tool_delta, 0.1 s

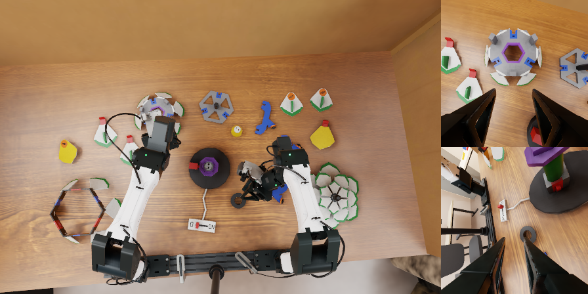R 91 990 -22, -67 66 -35, 23 63 75, 28. L -187 1000 169, -13 88 46, 96 -1 30, 57. Camera 1115, 1 99 12, 100 -1 0

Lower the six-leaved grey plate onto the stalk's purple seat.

R500500500500500500499 L508499498501503500501
